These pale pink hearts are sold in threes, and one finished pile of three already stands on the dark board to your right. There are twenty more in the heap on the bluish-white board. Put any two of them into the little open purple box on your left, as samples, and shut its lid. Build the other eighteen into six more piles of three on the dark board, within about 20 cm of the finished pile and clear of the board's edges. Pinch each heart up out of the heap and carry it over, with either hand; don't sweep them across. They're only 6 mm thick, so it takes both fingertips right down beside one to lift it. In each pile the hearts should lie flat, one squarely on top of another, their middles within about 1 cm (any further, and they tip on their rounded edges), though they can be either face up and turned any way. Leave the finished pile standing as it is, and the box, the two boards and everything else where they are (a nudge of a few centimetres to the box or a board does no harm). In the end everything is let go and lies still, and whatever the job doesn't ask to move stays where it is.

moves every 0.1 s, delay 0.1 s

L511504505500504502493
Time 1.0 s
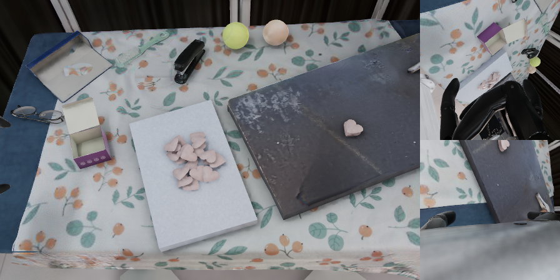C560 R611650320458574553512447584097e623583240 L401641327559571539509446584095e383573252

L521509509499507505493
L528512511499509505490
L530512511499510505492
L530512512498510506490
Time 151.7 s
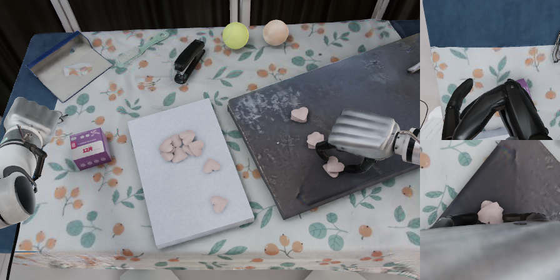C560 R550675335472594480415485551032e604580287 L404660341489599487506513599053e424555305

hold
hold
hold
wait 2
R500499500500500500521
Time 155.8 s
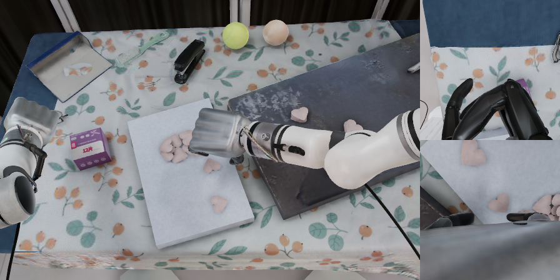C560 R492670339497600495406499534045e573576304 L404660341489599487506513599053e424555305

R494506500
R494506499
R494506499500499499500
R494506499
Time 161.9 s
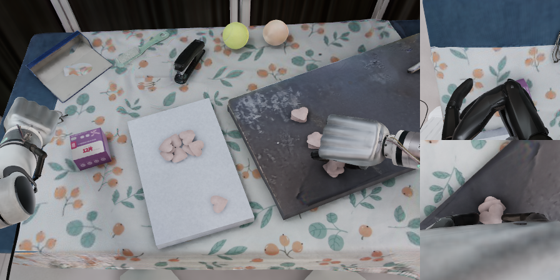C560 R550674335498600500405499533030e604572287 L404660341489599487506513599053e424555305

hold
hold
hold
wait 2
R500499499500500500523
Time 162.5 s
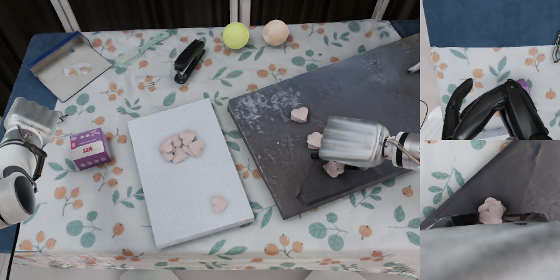C560 R550674335498600500405498533031e604573287 L404660341489599487506513599053e424555305

R500498499500500500523
R500498500500500500512
R500499501501500499505
hold
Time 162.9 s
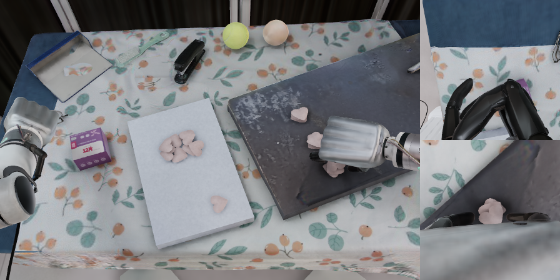C560 R550674335498600500405498532044e604573287 L404660341489599487506513599053e424555305

hold
R501499501
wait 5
R499490500
R498481500499499500500
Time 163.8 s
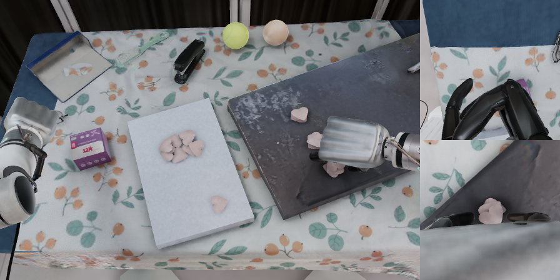C560 R550673334499600500405499533045e604572287 L404660341489599487506513599053e424555305

R488478499500497500500
R478480495500495500500
R470489492499494500500
R468497493500495500500
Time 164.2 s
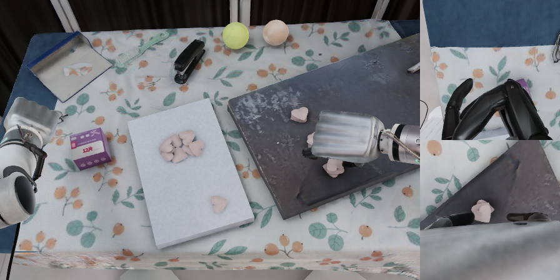C560 R543666333498600499404499528045e603565288 L404660341489599487506513599053e424555305

R466503490499495500500
R465504490499495500500
R465503491499495500496
R465503489498495500500
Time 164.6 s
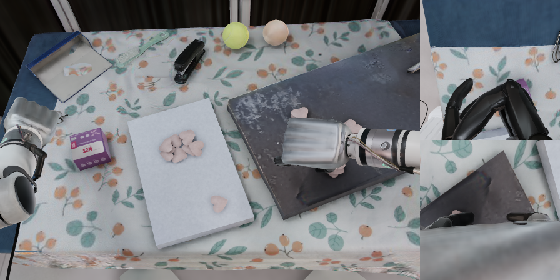C560 R530666330499600498402499522045e600567291 L404660341489599487506513599053e424555305

R465503490499495500500
R464503490499495500500
R465503489499495500500
R465503489499495500500
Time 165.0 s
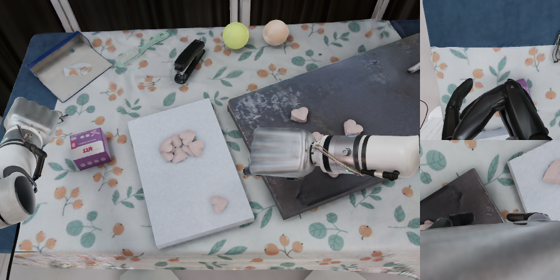C560 R516667326500600498401500515045e594570295 L404660341489599487506513599053e424555305

R465504488498495500500
R466504489498495500500
R479502494499497500500
R483503495500497500500
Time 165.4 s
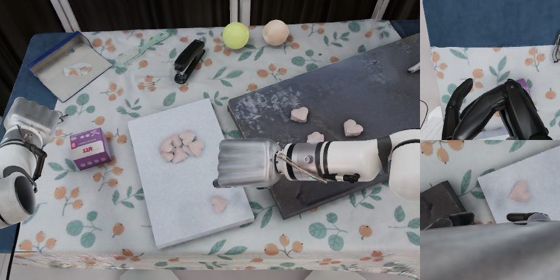C560 R503669323500600496400500508045e588574299 L404660341489599487506513599053e424555305

R482504495
R481504493499497501500
R485503494
R489504497
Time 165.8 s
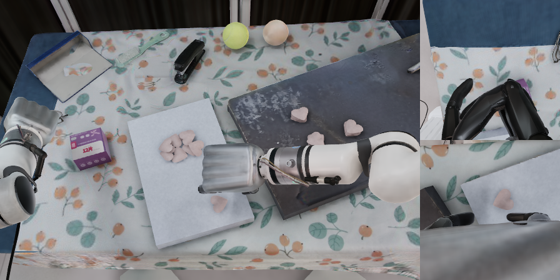C560 R497670321499600495400500506045e585577300 L404660341489599487506513599053e424555305

R491505497
R493505498500499500500
R493505498
R493505497
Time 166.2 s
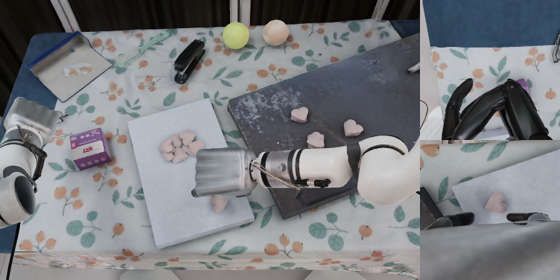C560 R494672320500600495400500504045e583579301 L404660341489599487506513599053e424555305

R493504497
R494503498
R497502499
hold
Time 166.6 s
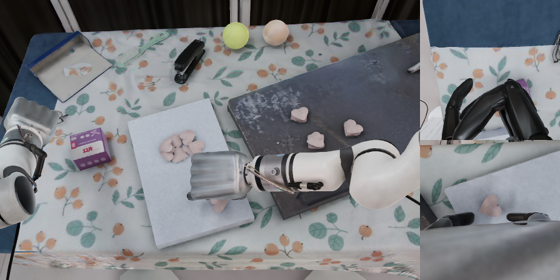C560 R492673320500600495400500504045e581581301 L404660341489599487506513599053e424555305

Re496497502
Re496497502
hold
hold
